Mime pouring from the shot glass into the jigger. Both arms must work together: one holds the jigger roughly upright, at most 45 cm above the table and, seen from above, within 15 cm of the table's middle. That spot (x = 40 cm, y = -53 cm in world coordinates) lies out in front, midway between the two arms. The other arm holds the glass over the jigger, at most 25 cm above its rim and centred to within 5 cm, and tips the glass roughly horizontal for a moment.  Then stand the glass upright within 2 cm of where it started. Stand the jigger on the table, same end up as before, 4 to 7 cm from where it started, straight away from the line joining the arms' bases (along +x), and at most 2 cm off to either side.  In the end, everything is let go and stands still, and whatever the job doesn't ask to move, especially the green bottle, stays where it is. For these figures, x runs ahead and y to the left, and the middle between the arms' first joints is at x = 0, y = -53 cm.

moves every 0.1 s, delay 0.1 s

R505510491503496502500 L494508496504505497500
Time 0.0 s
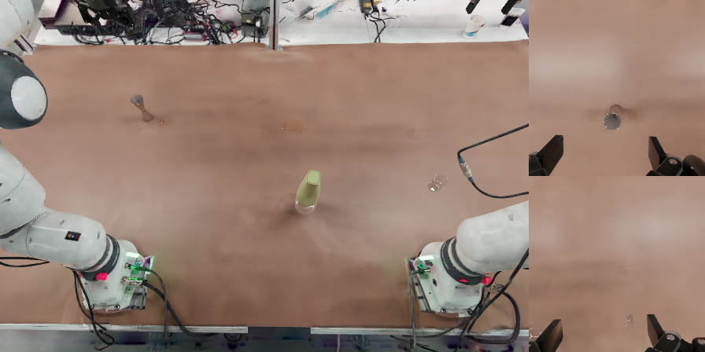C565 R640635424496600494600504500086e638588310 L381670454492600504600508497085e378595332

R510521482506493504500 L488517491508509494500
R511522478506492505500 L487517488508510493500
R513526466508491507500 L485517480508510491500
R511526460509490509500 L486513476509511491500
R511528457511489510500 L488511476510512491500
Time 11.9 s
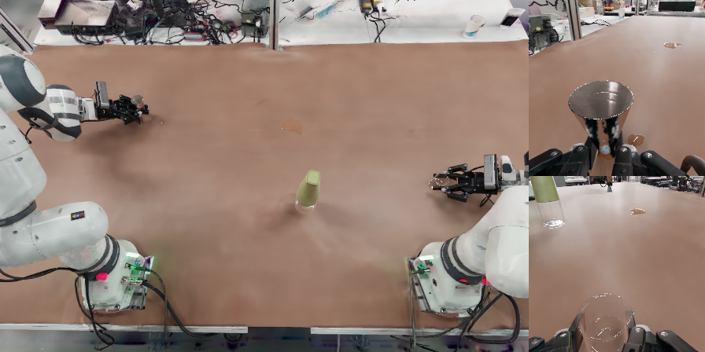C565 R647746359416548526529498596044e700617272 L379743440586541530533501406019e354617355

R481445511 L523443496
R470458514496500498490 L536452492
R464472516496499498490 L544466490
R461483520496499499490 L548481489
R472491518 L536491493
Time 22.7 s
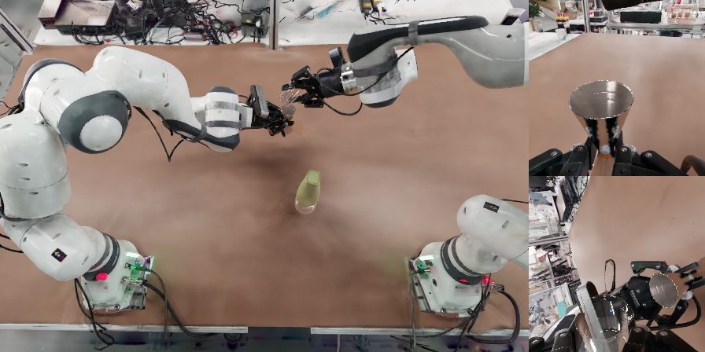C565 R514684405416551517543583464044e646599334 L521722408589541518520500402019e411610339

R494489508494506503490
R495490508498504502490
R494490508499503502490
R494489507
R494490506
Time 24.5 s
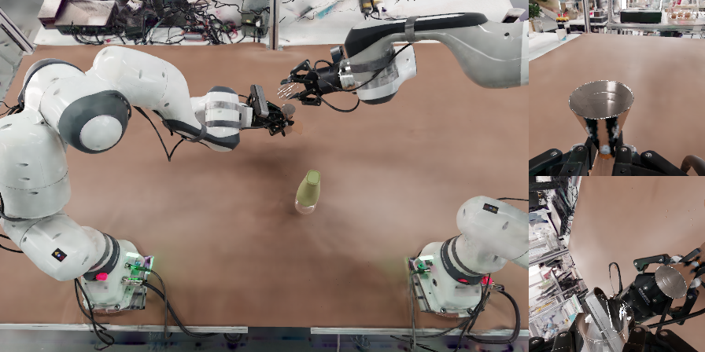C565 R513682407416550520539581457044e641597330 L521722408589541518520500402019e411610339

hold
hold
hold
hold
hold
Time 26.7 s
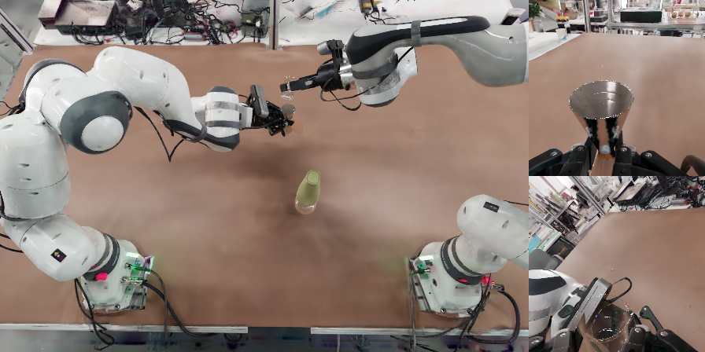C565 R513681409416550521546546576044e652605339 L521722409589541518520500402019e411610339

R530517488514490497490 L469500507
R536518487508492498490 L460499507499498499490
R539519485507493498490 L455496505
R542521483506494498490 L450494504
R530518482504495498490 L459490500
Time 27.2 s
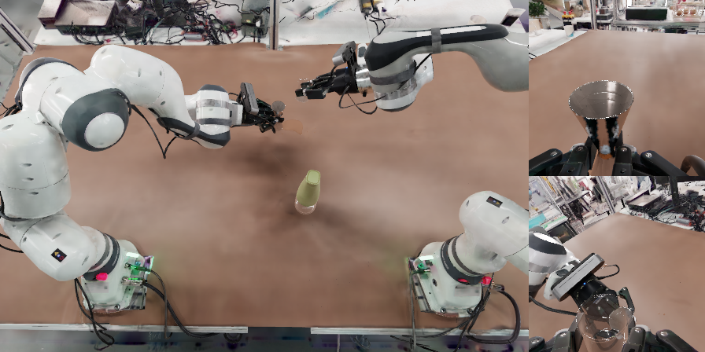C565 R528685409416550523542533585044e664609339 L510726415589542520522501402019e409610340

R531519481504495499490 L457487499500498499490e485481486
R532520481504494498490 L456487499e485480484
R538523480505494498490 L452487499500498499490
R530520481503495499490e533514490 L462487496
R531520478503494499490 L460487496
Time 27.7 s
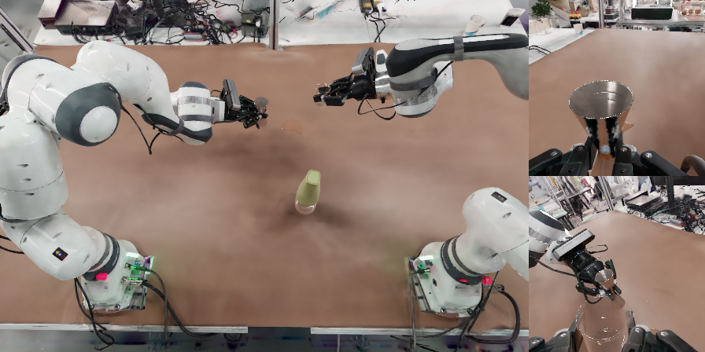C565 R542690408417551525542525587044e676612335 L495726420588541522524501403019e405608340

R532521477503494500490 L458487497499499499490
R537523475504493499490 L452488500499498499490
R529520476502494500490 L460487499
R530519475502494500490 L459487499
R531520474502494500490 L458486499500498498490
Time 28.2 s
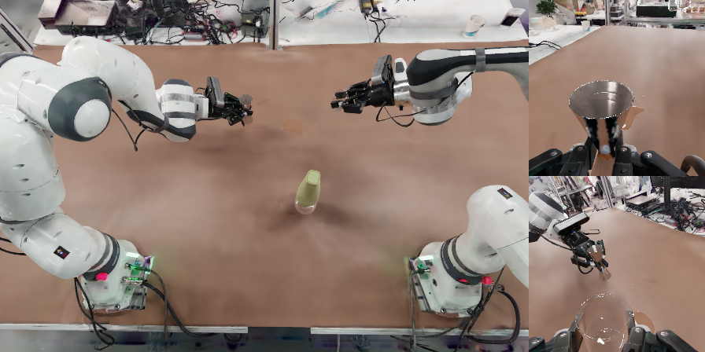C565 R555695407417550526540519590044e686615328 L482727424588542524526501403019e401606340

R536523472503493499490 L454487501500498498490
R528520473502494499490 L462486498
R529521473502494499490 L460486499500498498490
R531522472502494499490 L459486499500498498490
R535524470502493499490 L454486500500498498490
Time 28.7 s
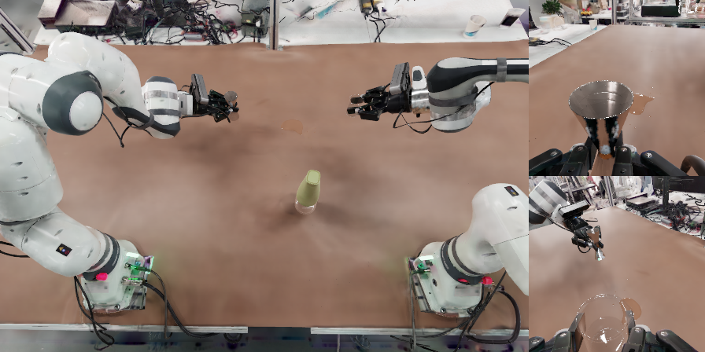C565 R567699404418550527538513592044e693616320 L470727428587542525527501404019e397605342

R527522472500494499490 L463486498499498498490
R529523471500494500490e520508470 L461486499499497498490
R531525470501494499490e519508468 L460486499500497498490
R534527468501494499490 L456486500500498498490
R526524469500495500490 L465486498
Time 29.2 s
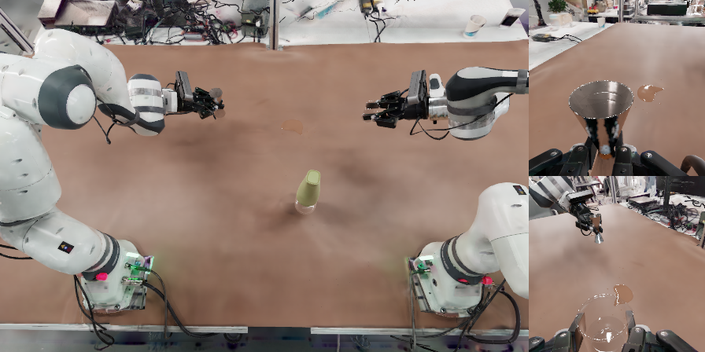C565 R583704401418550528535504594044e699617307 L454728433586543527530501405019e392605343

R527523468500495500490 L463485499500498497490e489491491
R528524467500495500490 L461486500500497498490e489491492
R532526465500494500490 L457488501500497498490
R525523468499495500490 L467489499
R526524466498496500490 L466489500
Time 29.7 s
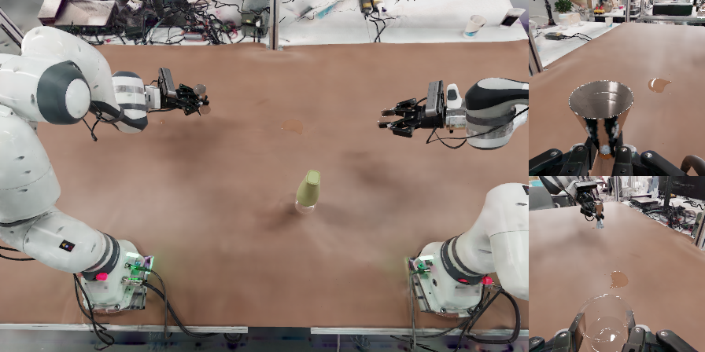C565 R596709396418549529532498595044e703618295 L440727437586542530532501405019e389604344

R527525465497496500490 L464491501
R531527462496496500490 L458491504
R524525465495496500490 L466492503
R527527463494497499490 L464493507
R528529461493497499490e487485476 L464495509
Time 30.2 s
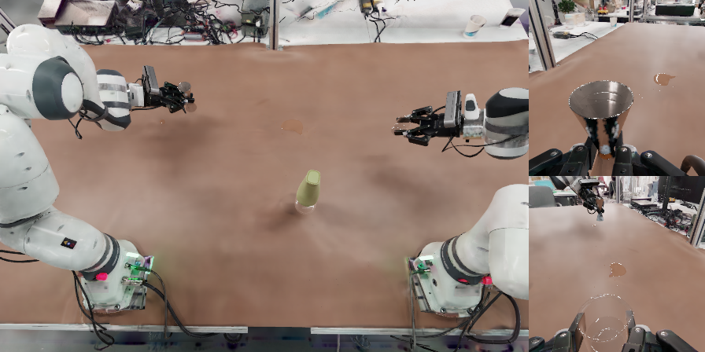C565 R608712392417547531532495595044e703618283 L427726439586542530533500406019e384605345

R532532458493496498490e483482476 L460496512
R526531460492496497490 L468497510
R528533458491496496490 L466498511
R529534455491496496490 L464498512
R533536452490496496490 L459498513
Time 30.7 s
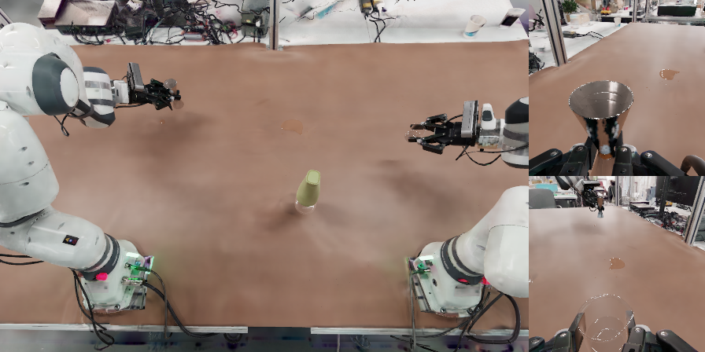C565 R620715386417545532532493595044e701617274 L414726442586542530533500406019e380607348

R526533456490496496490 L467497511
R527532455490496497490 L465498512
R528531453490496497490 L464498512
R532533450490496497490 L459498513
R526529456490497497490 L467497511
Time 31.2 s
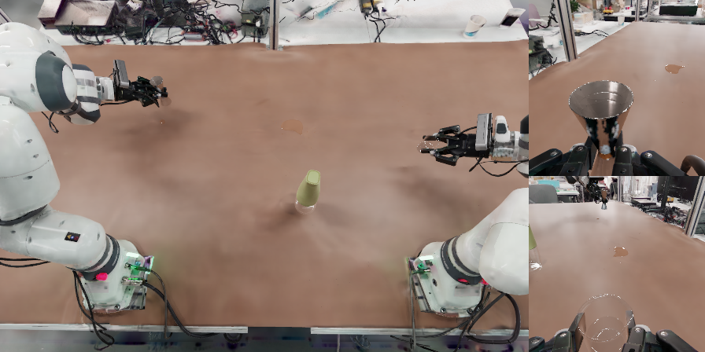C565 R630720379417546531532493595044e698615267 L401726446586542530533500406019e377610352

R527529454490497498490 L465499512
R527530452490496498490 L464501512
R530532448490496498490 L460502513
R523528454490496498490 L467501511
R518536456490497499490 L472511510
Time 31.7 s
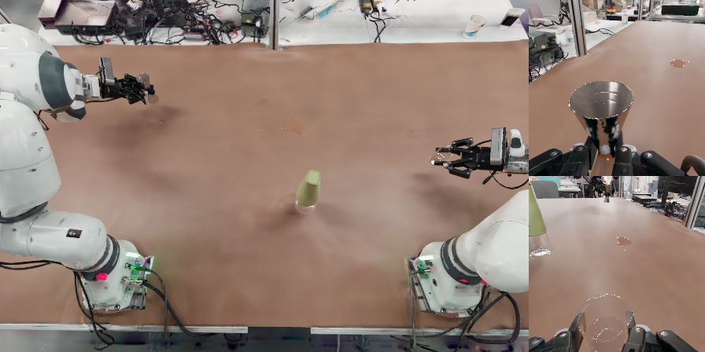C565 R641726370417547532532492594044e695614263 L388727451586542530533500406019e372615356

R513542459490496499490 L478520508
R510546460490496499490 L482525507
R506538466490496499490 L487520506
R502534473490496499490 L492517505
R500531478490496499490 L495514505503501498490
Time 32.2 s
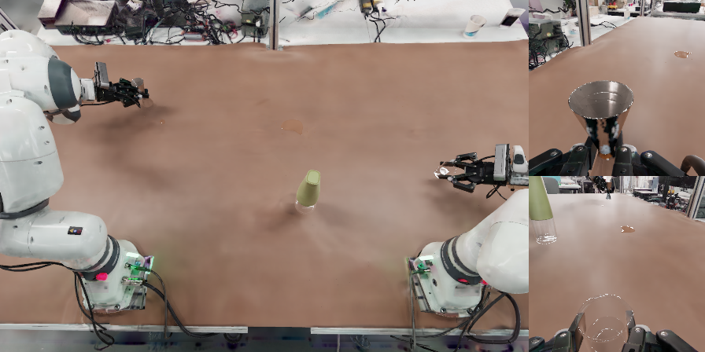C565 R647737363417547531532493595044e697616264 L380737453585543529533498406019e369622362

R498531480491496499490 L497511505504500498490
R497529482492497499490 L498508505504500498490
R497525484493498500490 L498505506504499498490
R497519485493498500490 L499500507504499498490
R497517486494498501490 L499499507505499498490
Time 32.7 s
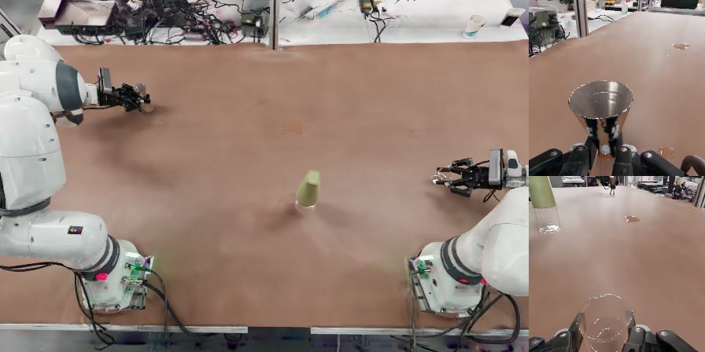C565 R648744361418549528530495595044e700618268 L379743452586544527532497405019e368627364

R497517486494499501490 L499499507505499497490
R497518486494499500490 L498501507505498497490
R497519486494499500490 L498502507505498497490
R496517486494498500490 L498501507505498497490
R497514485494498501490 L498501507505498498490
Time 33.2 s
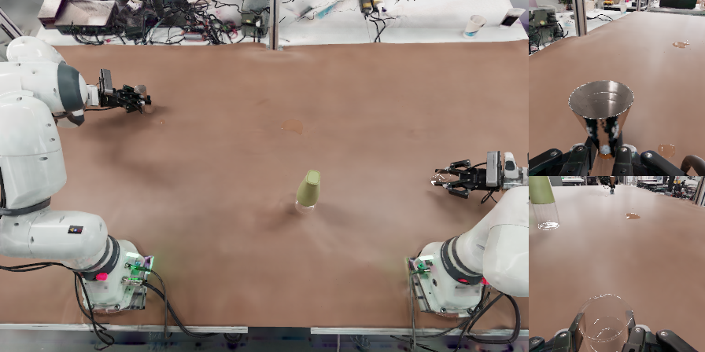C565 R648747361418549529530495595044e702620269 L379744452586543527531497405019e368628365

R497512486494498501490 L498501508504498498490
R498511485494499500490 L498501508504498499490
R498510485494499500490 L498501508504498499490
R497510484494498500490 L498501508504498499490
R497508486494499500490 L498501507504498499490
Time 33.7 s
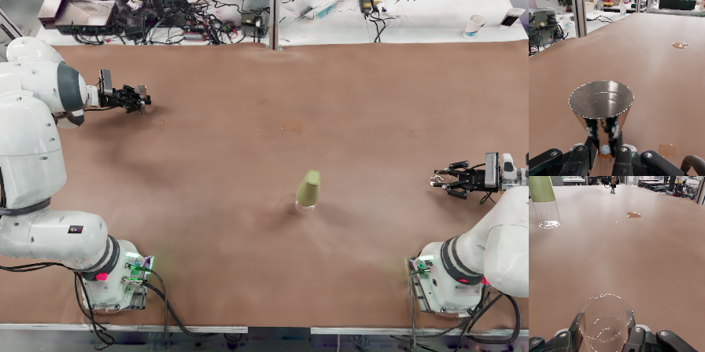C565 R648748360417549528529495595044e703621270 L379744452586542527531497405019e368629365

R497504491494499501490 L499501505503498499490
R497501495496500501490 L499501503
R498500496 L500501502
R499500497
R499500497
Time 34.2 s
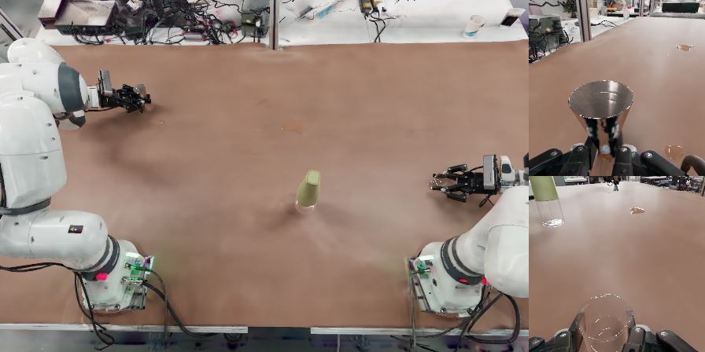C565 R647750358417550525529500596044e704622270 L379744454586540530533500406019e367630366

R500500498
hold
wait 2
R500499499500500499540 L500501500500500501540
R500499499500500499540 L500500500500500501540
R500499499500500499540 L500500500500500501540
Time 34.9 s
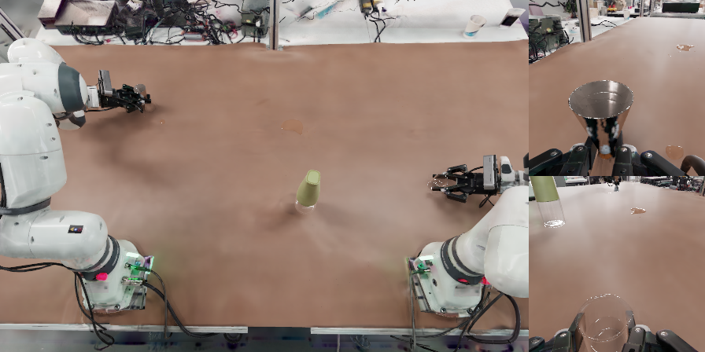C565 R647750358417549525529500596048e704622270 L379745454586541530533500406023e367630366

R500499499500500499533 L501498500500500500540
R501499499500500499521 L500495499500500499540
R501499499500500499508 L499494499500500499531
L499494498500500499518
R501498499 L499494498500500499505
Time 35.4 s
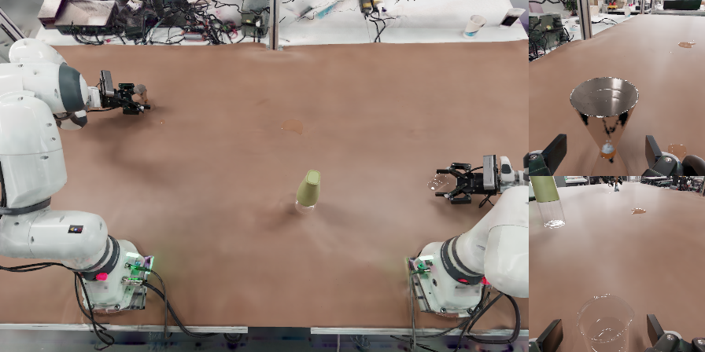C565 R647750358417549525529500596085e703621270 L379746454586541530533500406084e367630366

R509491497 L491487495
R517484495 L484480492
R528473491 L474469488
R536466487 L468459484
R543459486 L464452479
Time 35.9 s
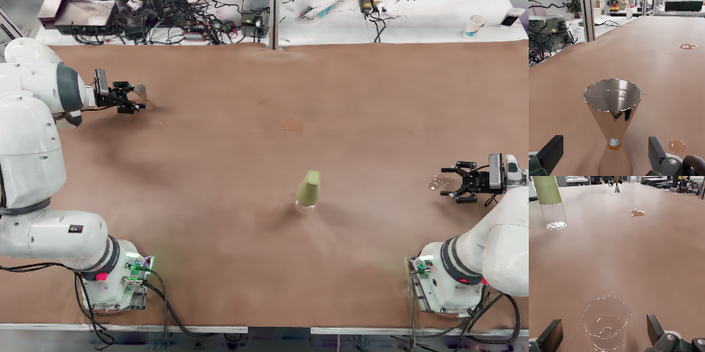C565 R651744356417550525528499596085e699617267 L373741454586540532535502406085e365628365

R546455488 L464447475497502500500
R543454491 L468448473497502500500
R538455495 L473450473496502499500
R525467500e481485496 L486466477496501499500
R514478505500502502500e491493499 L497481481496501499500
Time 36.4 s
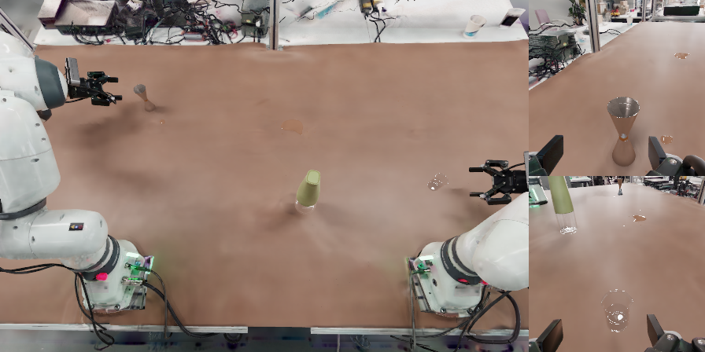C565 R666730349418552523527500596085e687607261 L358724451586540533534503406085e361621360

R506487508501502503500 L505492484496502500500
R503490510501502504500 L509498485496502500500
R503490510502502504500 L509498485496502500500
R503491510502502504500 L508498486496502500500
R503492510502502503500 L506496488497502500500
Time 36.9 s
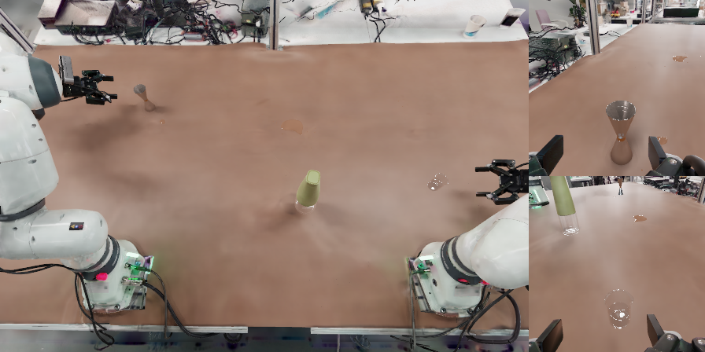C565 R666729349418552523527501596085e685606261 L358723449586540532534502406085e361619358

R503494509502501502500 L504495492
R501496506 L502495496
R500498504 L501497499
R499499502
L500502501
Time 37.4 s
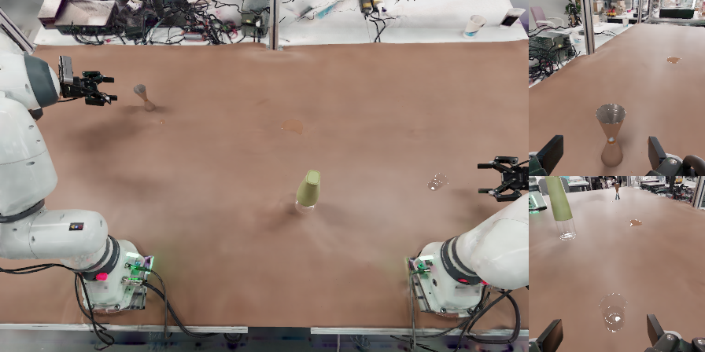C565 R668727351417551524529501596085e685606261 L359721447586541530533500406085e361617357

L499503501
L499503501
L499503502
L499503502
L499503502
L499502502
L498502502
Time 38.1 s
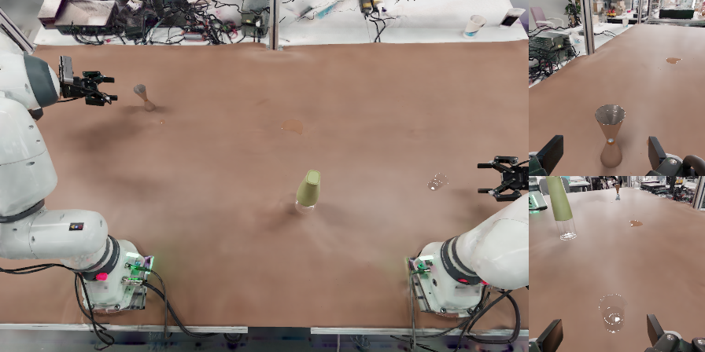C565 R667727351417550524528500596085e686606261 L359721446586541530533500405085e361617357

L498502502
L498502502
L498502502
L498502502
L499502501
L499502501
L499502501
L499502501
L499501501
hold
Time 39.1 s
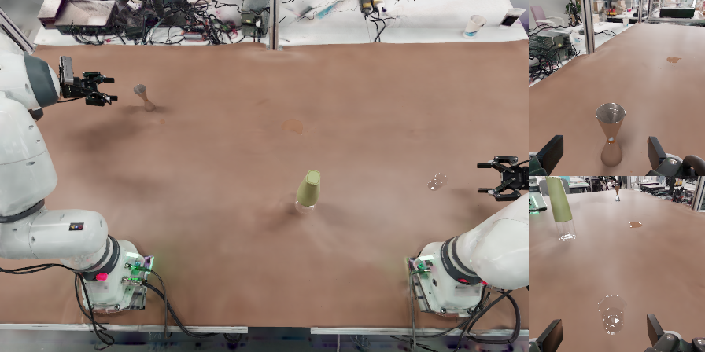C565 R667727352417550525528500596085e686606261 L359722447586541530533500406085e361617357

hold
hold
hold
hold
hold
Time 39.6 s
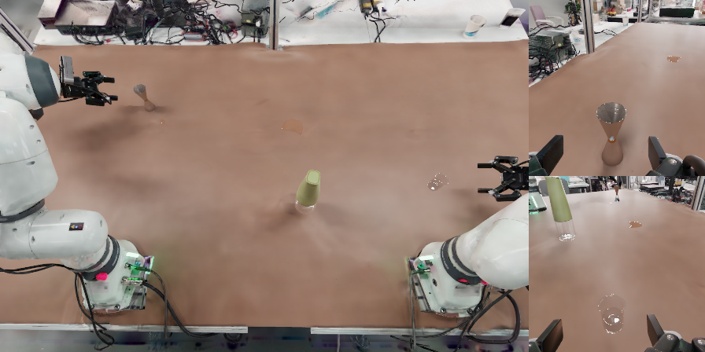C565 R667727351417550525529500596085e686606261 L359722447586541530533500405085e361617357

done
